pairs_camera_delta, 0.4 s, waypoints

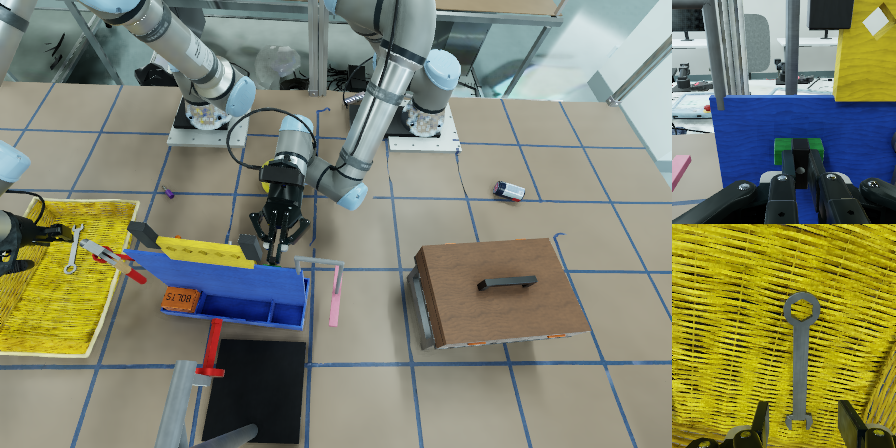R -689 40 780, -11 19 98, -97 17 -15, 51. L -126 66 643, -12 95 -30, -99 -13 0, 12. Camera 813, 5 -48 -87

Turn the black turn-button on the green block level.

R: position x=+0 y=+0 z=+0 rotation rx=+0.0 ry=-0.1 rz=+0.0 grip=-1 | L: position x=+0 y=+1 z=+2 rotation rx=+1.7 ry=-11.8 rz=+6.5 grip=-12
